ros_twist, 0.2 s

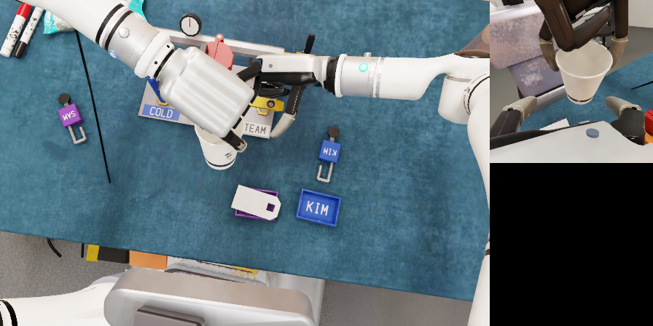R 327 -30 220, -86 45 -25, 49 86 -16, 82, tips -3 49 127, -2 148 134, -9 86 77, -27 85 72, -46 91 69. L 286 16 240, -9 -11 -99, -43 -89 14, 69, tips -2 54 136, -1 141 144, 10 86 85, 28 87 81, 46 93 78. Camera 127 -52 755, 22 4 -97, 15 -99 -1

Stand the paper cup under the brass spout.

right_twist: {linear: {x: -0.004, y: 0.010, z: -0.003}, angular: {x: 0.03, y: 0.01, z: 0.03}}
right_gripper: {position: 0.079}
right_thumb: {thumb_x: 0.000, thumb_y: 0.000, thumb_z: 0.000}
right_index: {index_x: 0.000, index_y: 0.000, index_z: 0.000}
right_middle: {middle_x: 0.000, middle_y: 0.000, middle_z: 0.000}
right_ring: {ring_x: 0.000, ring_y: 0.000, ring_z: 0.000}
right_little: {little_x: 0.000, little_y: 0.000, little_z: 0.000}
left_twist: {linear: {x: -0.004, y: -0.015, z: 0.004}, angular: {x: -0.05, y: -0.01, z: -0.05}}
left_gripper: {position: 0.023}
left_thumb: {thumb_x: 0.000, thumb_y: 0.000, thumb_z: 0.000}
left_index: {index_x: 0.000, index_y: 0.000, index_z: 0.000}
left_middle: {middle_x: 0.000, middle_y: 0.000, middle_z: 0.000}
left_ring: {ring_x: 0.000, ring_y: 0.000, ring_z: 0.000}
left_little: {little_x: 0.000, little_y: 0.000, little_z: 0.000}
